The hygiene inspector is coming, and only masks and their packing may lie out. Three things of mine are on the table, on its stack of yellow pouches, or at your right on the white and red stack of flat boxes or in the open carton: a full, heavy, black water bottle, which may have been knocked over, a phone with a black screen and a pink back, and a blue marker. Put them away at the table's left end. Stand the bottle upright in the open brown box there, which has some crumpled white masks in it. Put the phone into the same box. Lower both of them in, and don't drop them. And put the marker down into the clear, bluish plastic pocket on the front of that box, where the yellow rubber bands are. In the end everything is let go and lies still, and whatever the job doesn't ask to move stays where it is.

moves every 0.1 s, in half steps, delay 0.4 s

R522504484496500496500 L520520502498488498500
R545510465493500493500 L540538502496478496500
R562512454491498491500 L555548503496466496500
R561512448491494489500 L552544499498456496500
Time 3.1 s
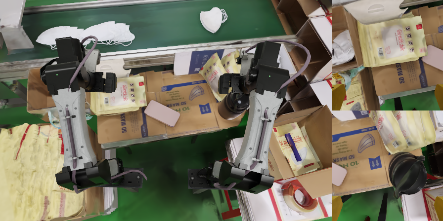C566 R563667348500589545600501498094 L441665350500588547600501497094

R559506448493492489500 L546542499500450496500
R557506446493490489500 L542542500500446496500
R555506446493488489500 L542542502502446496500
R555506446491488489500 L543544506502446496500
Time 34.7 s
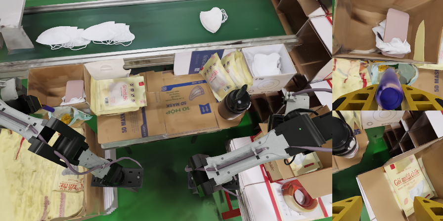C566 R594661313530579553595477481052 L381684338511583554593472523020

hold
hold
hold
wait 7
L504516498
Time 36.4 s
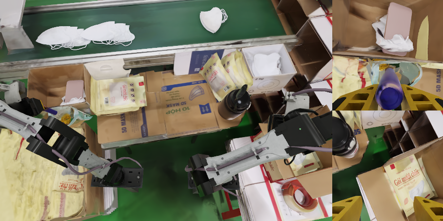C566 R594661313530579553595477481052 L382692338513584553592470524020

L523538508
L523536510
L523534510503502506490
L519526510503502506490
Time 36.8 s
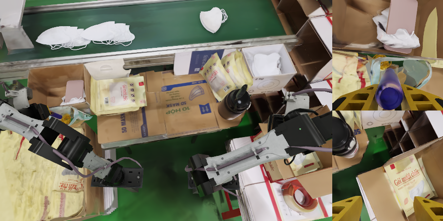C566 R594661313530579553595477481052 L383700337511584553593472525020

L519518506
L519516504
L521516506
L519506504
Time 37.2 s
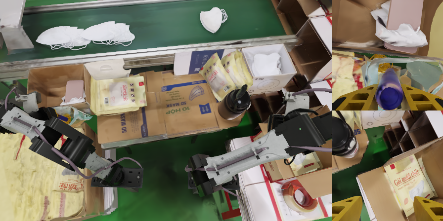C566 R594661313530579553595477481052 L385709338510584554593473524020

L517500504
L514498503498502498523
L515498505498502498523
L512498503498502500518
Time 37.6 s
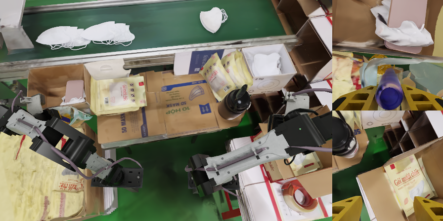C566 R594661313530579553595477481052 L386713338509584554594474525020

L498504500496500504500
L491476495497502506500
L485448491497502506500
L479418494497502508500
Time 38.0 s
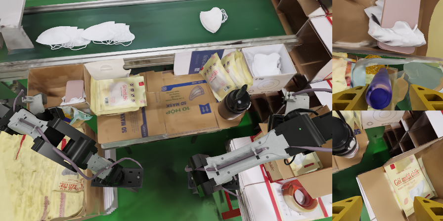C566 R594661313530579553595477481052 L389712339511583555593471524041

L472398503503502514500
L494408505507508513500
L522422504509512511500
L551440507513520511505
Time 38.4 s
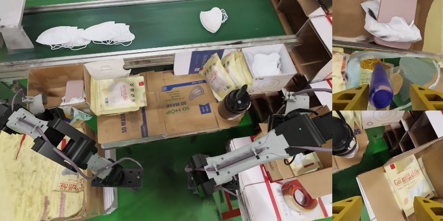C566 R594661313530579553595477481052 L390707338514584552592469525041

L567444511520524516505
L586454516523530514505
L598470514523532508500
L596476515523532506500
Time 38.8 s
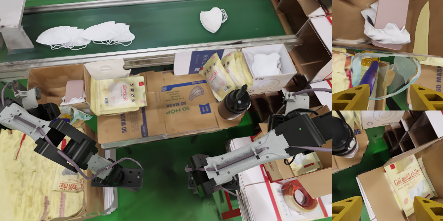C566 R594661313530579553595477481052 L392698337515584552592469524044

L596478513522530504500
L596476515525530506505
L596476515525530506505
L596476515524530504505
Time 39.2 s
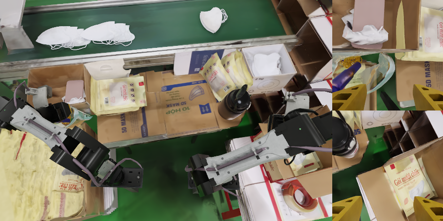C566 R594661313530579553595477481052 L405695337518580556595471510048

L596476513524530504500
L596478511524528504500
L598478510522528502500
L597480508522526500505
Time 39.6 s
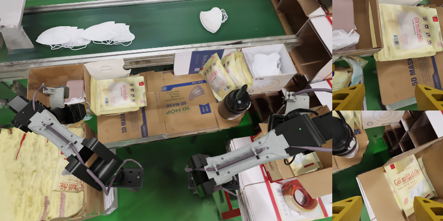C566 R594661313530579553595477481052 L420694338525576560596472495053

L595482509520524498505
L595482505518524496505
L597482504518522494500
L597484502516522494500
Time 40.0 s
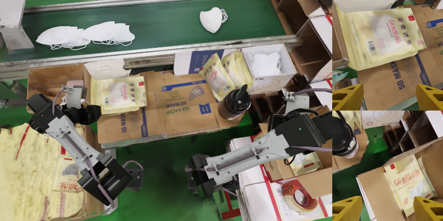C566 R594661313530579553595477481052 L434692340532571563595476478057

L597486500513520493500
L592488499511520493506
L588492497509518493506
L584494498508516495505
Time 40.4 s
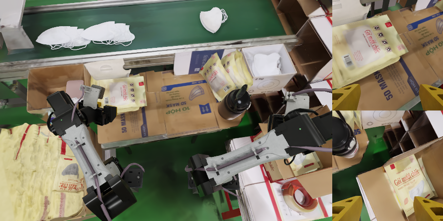C566 R594661313530579553595477481052 L449691341540565564591481462061

L582496498508514497500
L580496498506512499500
L578498498506510499500
L574498501508510499505
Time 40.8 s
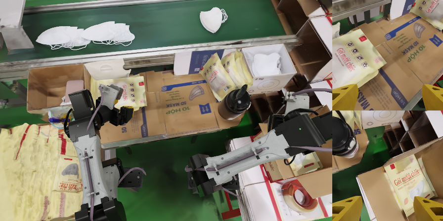C566 R594661313530579553595477481052 L465689342552558563583483447068

L573500503508510501505
L573500503508510501523
L573498505510510501521
L573502505508510503510
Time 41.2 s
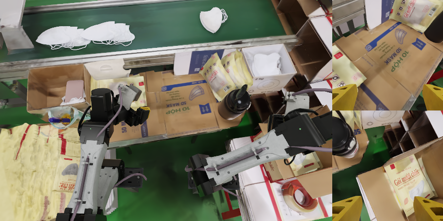C566 R594661313530579553595477481052 L481688342561553559575487435071

L573502505510510503500
L573498507512512503500
L573500507512512503500
L575496505512514503500
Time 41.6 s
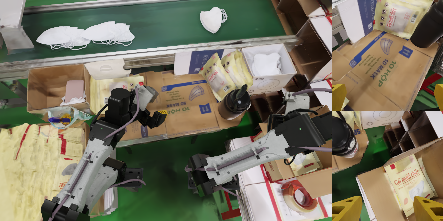C566 R594661313530579553595477481052 L495687342568549555566491426093

L579492504514514503500
L581484506516516502500
L583474510520516500500
L586460512524518498500
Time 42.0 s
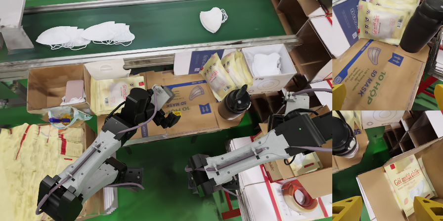C566 R594661313530579553595477481052 L509689342573547549558496418093

L588454511526520497500
L589456509526520497500
L591458509526520497500
L591460509526522497500
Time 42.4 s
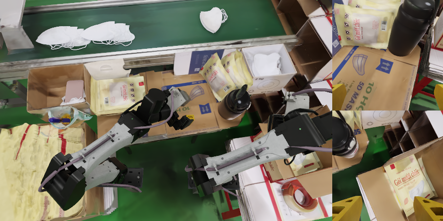C566 R594661313530579553595477481052 L523692342578547542548499413093

L591458509528522497500
L563460508524516498500
L559464508520512496500
L559466510518510494500
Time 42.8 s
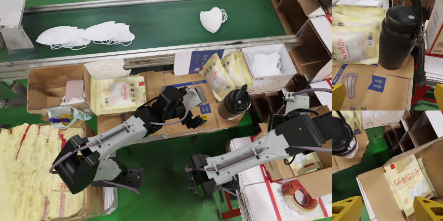C566 R594661313530579553595477481052 L537692343582544536538505408093

L565468512516510494500
L545470508514506497500
L539468508514504495500
L537466510514502495500
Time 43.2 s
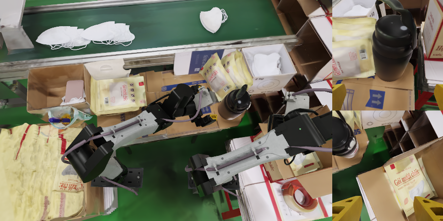C566 R594661313530579553595477481052 L546692344584542533532511406093

L539468512514502495500
L535472513512502495500
L531470511512502495500
L531468511512500495500
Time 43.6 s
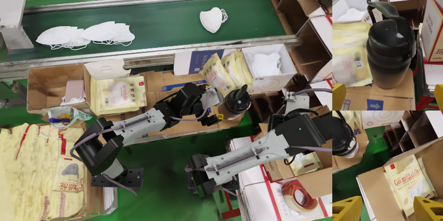C566 R594661313530579553595477481052 L552693345585542531529511405093

L531468511512500495500
L531468511512500495500
L525468510512500495500
L521466506511500493500
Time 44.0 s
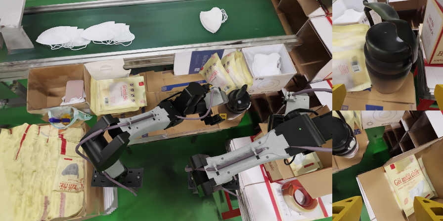C566 R594661313530579553595477481052 L554695346585543530528511405093

L519462506511500493500
L517466504510500495500
L517468504510500495500
L517466504510500495500
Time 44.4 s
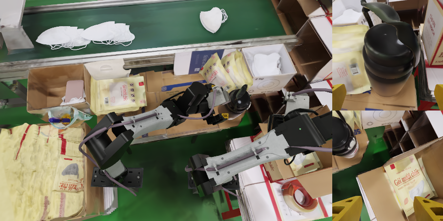C566 R594661313530579553595477481052 L556695347585542531528512405093

L512474503508500497500
L506484503506500497500
L502494502
hold
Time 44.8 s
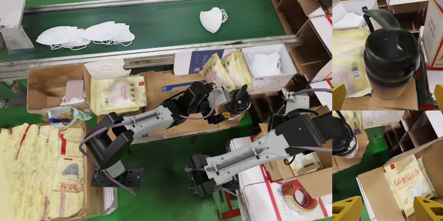C566 R594661313530579553595477481052 L558693347586540531528513405093

hold
hold
L527506505
L553512511
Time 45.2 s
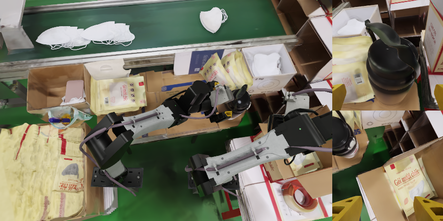C566 R594661313530579553595477481052 L558691347586539532529515405093

L568520515
L560522516
L540514514
L531508513
L527506513
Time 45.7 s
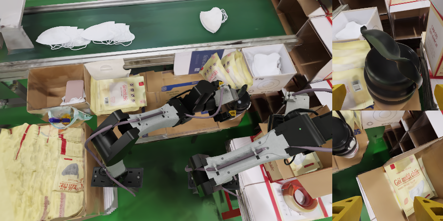C566 R594661313530579553595477481052 L566693349587539532527516405093

L527508511
L523510510
L515506507
L513504505
